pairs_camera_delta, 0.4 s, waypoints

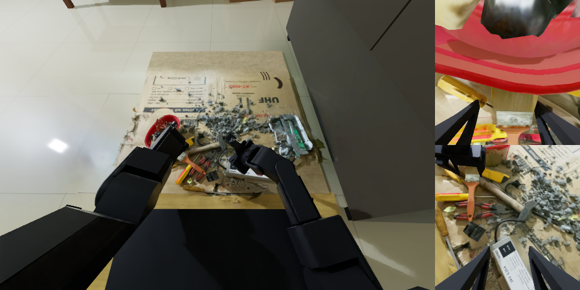R 62 35 636, -43 -7 90, 61 -76 24, 48. L -189 50 788, -3 44 90, 60 -71 37, 69. Base. Camera 745, -1 -50 -86

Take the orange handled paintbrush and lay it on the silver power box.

R: position x=+0 y=+0 z=+0 grip=-1 | L: position x=+1 y=+0 z=+1 rotation rx=-0.3 ry=-0.1 rz=-0.4 grip=-36 | base forward=+0 left=+0 turn_left=+0.0
